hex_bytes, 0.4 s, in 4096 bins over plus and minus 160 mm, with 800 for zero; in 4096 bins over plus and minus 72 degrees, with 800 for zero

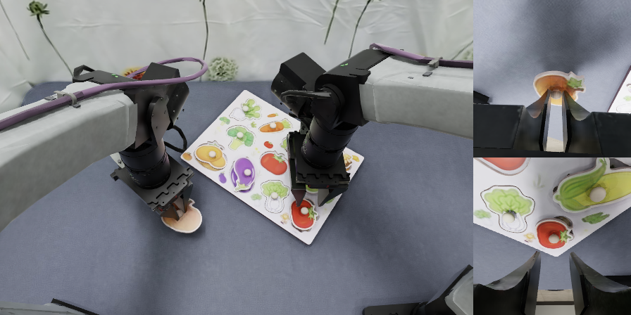R 144 527 229, 0 100 1, 100 0 0, 33. L -82 524 203, 0 100 0, 66 0 75, 13. Camera 584, 3 86 50, 100 -4 0

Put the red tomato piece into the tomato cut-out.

7FF7F78128008008009FB800800800800800800FFF
